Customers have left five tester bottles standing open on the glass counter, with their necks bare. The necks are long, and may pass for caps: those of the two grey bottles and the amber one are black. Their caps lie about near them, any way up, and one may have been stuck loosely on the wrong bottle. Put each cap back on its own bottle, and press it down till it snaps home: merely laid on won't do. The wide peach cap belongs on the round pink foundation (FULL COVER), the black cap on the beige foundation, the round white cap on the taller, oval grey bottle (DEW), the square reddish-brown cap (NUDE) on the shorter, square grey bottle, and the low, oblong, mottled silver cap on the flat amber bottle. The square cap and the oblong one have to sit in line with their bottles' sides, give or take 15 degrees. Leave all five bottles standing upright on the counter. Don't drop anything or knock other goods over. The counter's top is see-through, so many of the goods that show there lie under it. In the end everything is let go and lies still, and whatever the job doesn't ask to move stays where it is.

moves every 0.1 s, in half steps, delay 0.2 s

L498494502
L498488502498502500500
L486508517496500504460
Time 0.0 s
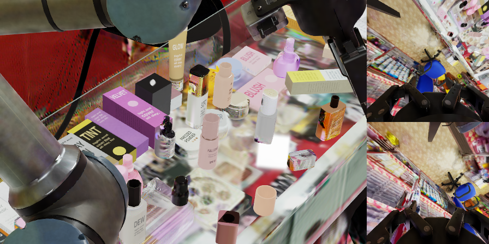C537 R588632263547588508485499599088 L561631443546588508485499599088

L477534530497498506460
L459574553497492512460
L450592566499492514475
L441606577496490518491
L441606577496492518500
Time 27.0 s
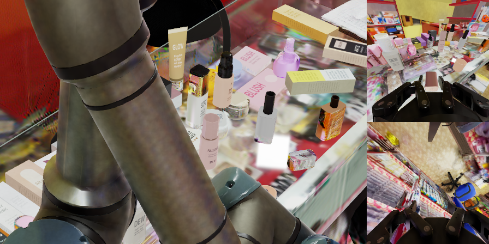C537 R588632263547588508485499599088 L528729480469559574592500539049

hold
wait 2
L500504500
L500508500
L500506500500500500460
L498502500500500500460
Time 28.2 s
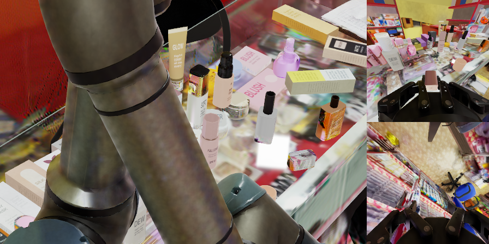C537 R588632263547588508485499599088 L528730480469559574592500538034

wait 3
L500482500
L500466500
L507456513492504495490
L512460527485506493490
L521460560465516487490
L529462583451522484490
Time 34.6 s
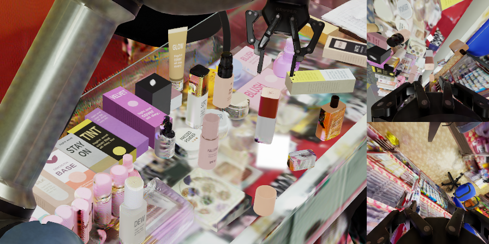C537 R588632263547588508485499599088 L553695548491585448599500484052

L555586443562446500500
L553590443562448506500
L547580448553454509500
L531554465535468507500
L522536476526478506500
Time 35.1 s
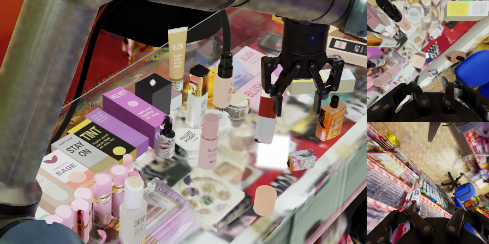C537 R588632263547588508485499599088 L564713536502599489598501522066

L511512491512490503500
L505504494504496500500
hold
hold
hold
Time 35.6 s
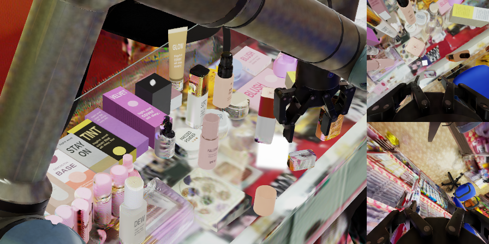C537 R588632263547588508485499599088 L567717533500600500595500531066

hold
L500514500500498500500
L500530500500494500500
L500560500
L500578500
L498572498
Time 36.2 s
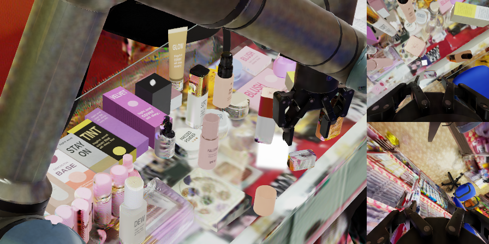C537 R588632263547588508485499599088 L567722533500600500594500534066

L498554498
L498526498500500502460
L500512500500500502460
L500502500500500500460
L502502500500500500460
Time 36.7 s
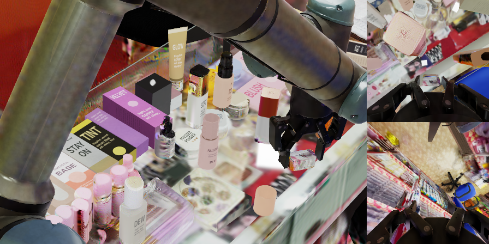C537 R588632263547588508485499599088 L566732533500600500594500534050

L500502500500500500460
L500502500500500500460
L500502500500500500460
hold
hold
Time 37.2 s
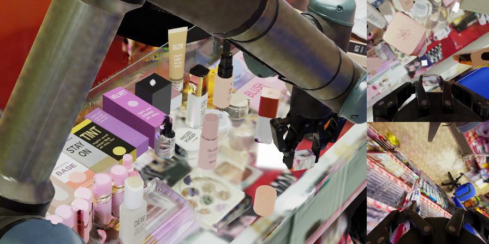C537 R588632263547588508485499599088 L567732533500600500594500534048

hold
L500486500
L500472500
L502434502
L504404504
L514394519500494498490
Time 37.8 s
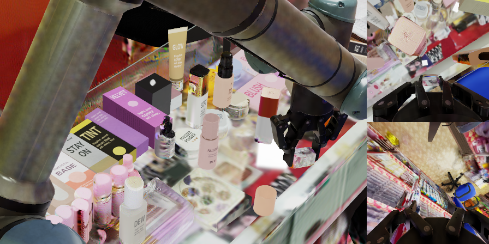C537 R588632263547588508485499599088 L566728533499600499594501534048

L523404534500490500490
L542424564500480500490
L553438583500474500490
L558454594500470500490
L556458587500472500490
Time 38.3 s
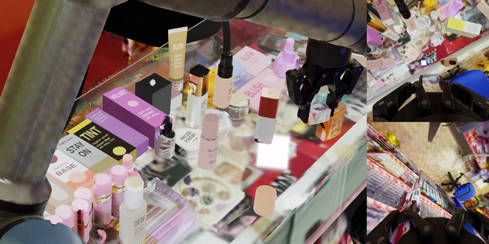C537 R588632263547588508485499599088 L573707543500600499590501544048

L542472564500478500490
L528482543500486500490
L510494519500494500490
L505496509
hold
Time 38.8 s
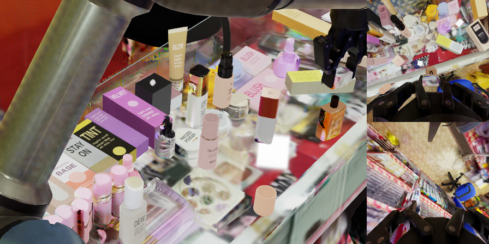C537 R588632263547588508485499599088 L582701556500600499582501557048

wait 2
L500512500500494500490
L500526502500490500490
L500542500500490500490
L500546500
L498542500
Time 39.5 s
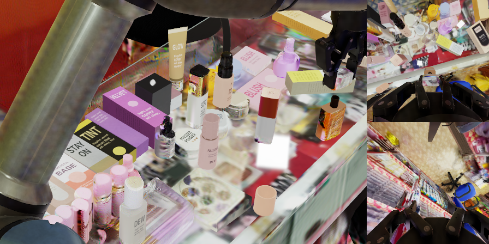C537 R588632263547588508485499599088 L582705557500600500580500560048

L500536500
L500532500
L500532498
L498526498
L498520498
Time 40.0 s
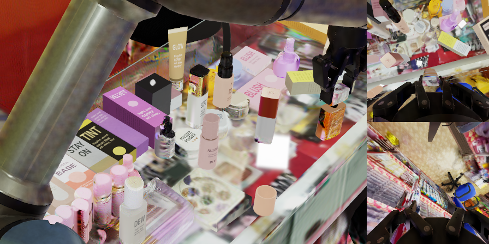C537 R588632263547588508485499599088 L582713557500600500579500561048

L500514500
L500512500
L498512498
L498508498
L498508498
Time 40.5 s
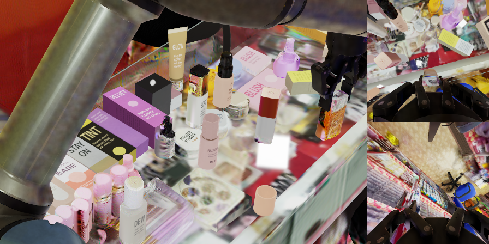C537 R588632263547588508485499599088 L582715557500600500579500561048

L498508498
L496508496
L496508496
L496508496
L496508498
L496508498
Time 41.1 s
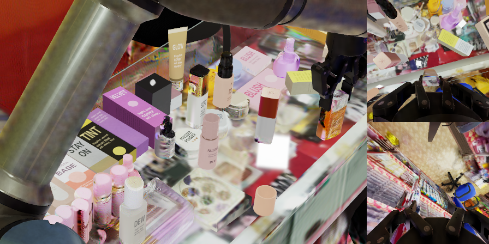C537 R588632263547588508485499599088 L583715557500600500579500561048

L496508496
L496504496500500502518
L496500496500500502518
L496486498500500502518
L500470500498500500515
L500436498500498500500
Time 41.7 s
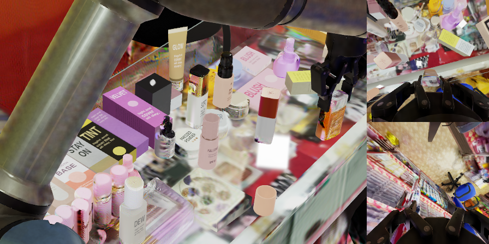C537 R588632263547588508485499599088 L582716557499600500579501561064

L498416496
L490428481510494505486
L485454468515492509486
L468492437524484520486
L457512420530480527500
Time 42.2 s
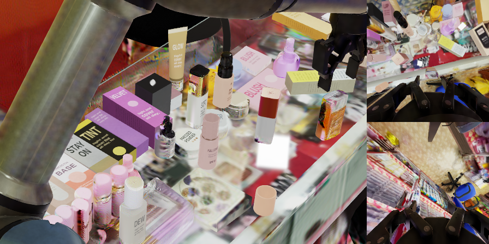C537 R588632263547588508485499599088 L580703554496600504577500564054

L447530397535474533500
L442530390537470537500
L438532382536468541500
L438532384536470543500
L438534382532470545500
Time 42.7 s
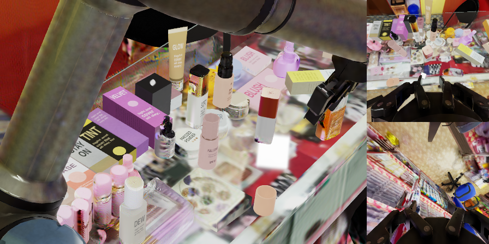C537 R588632263547588508485499599088 L568709531467591525562501579052

L438534382530470547500
L445532395524472544500
L450528407522476540500
L466518437514484527500
L478512454508488519500
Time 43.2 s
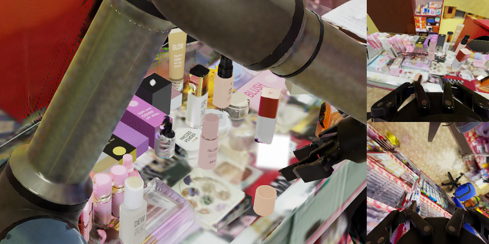C537 R588632263547588508485499599088 L555716506432566532542500591052

L492506481503496508500
L499504492
hold
hold
hold
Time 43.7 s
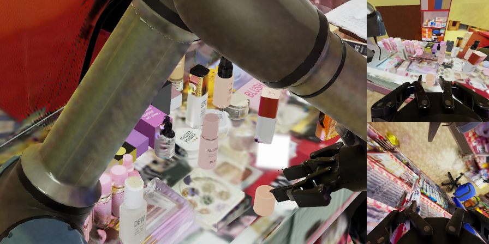C537 R588632263547588508485499599088 L552718501425559531538500592052

L492512501
L486526505
L475548510
L468562515
L471556513
L477542510
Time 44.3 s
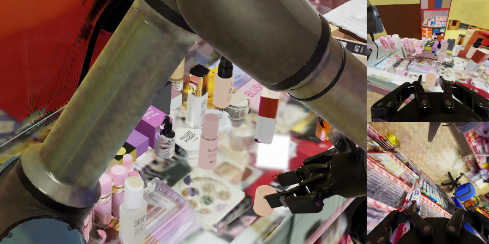C537 R588632263547588508485499599088 L549725502425559531538500592052

L488518505500500500460
L494508501500500500460
L500498500500500500460
L500498500498500500463
L500498500498500500466
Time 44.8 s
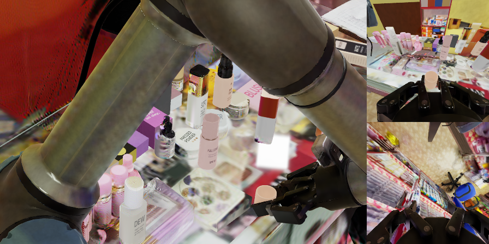C537 R588632263547588508485499599088 L546730503425559531538500592034

L500500500500500500466
L502498500500498500466
hold
hold
L498486500
